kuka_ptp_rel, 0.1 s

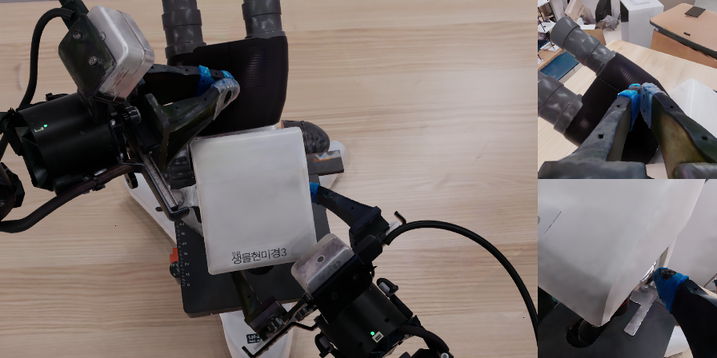R joints -25 24 -29 112 -5 -2 12, 239 0 239, 81 59 0, 58 -79 18, 67. L joints 60 -120 -37 120 -83 -7 -20, 294 22 354, 45 -87 -20, -89 -45 0, 0. Camera -4 11 802, 44 -3 -90, -7 -100 0

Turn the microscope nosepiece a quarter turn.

R: PTP_REL {A1 -0.31, A2 -0.73, A3 -0.28, A4 -0.27, A5 -0.38, A6 -0.81, A7 0.27}
R: GRIP(86.5)
L: PTP_REL {A1 0.04, A2 0.05, A3 -0.02, A4 0.12, A5 -0.38, A6 0.10, A7 0.06}
